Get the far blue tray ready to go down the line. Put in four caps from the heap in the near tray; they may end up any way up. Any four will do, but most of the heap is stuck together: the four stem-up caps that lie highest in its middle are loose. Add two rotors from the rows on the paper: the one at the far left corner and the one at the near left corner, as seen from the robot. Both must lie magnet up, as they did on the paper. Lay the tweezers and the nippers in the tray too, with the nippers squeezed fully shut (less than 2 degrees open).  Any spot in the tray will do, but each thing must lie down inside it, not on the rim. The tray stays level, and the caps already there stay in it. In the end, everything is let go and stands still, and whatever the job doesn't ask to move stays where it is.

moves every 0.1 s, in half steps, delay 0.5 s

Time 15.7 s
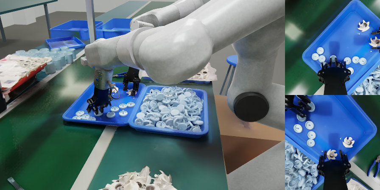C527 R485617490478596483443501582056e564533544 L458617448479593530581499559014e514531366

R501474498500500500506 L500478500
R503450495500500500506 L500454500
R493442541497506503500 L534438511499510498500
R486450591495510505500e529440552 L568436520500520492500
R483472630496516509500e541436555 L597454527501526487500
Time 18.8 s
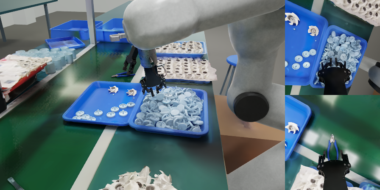C527 R478617548462591485464501593061e576522557 L511606462516595526596479518014e508518370

R502504499500502500460
R502504501500502500460
R504504501499500498460
R504504501499500498460
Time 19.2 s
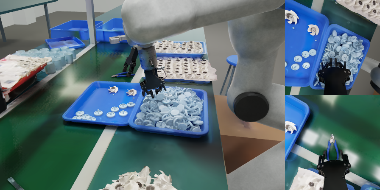C527 R478619547462591485464501593050e575523556 L511608462516595526596479519005e507517372

R502482501 L499480502
R502460501 L497460503
R495444504 L493448506
R490438503 L493450506e491448507
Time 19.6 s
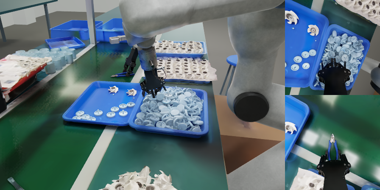C527 R478619547462591484465501593045e576522556 L511608462516595526596479518004e506514372

R492460502 L495470504e494458508
R492482502 L494490500
R496494501
R496494499
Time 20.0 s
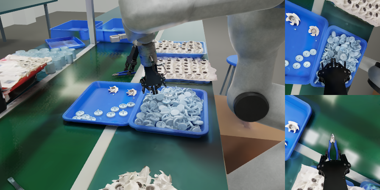C527 R479614547464592485465502594045e577521557 L511602462516595526596479519004e506511372

R496494499
R496494499
R496494499
R498496499
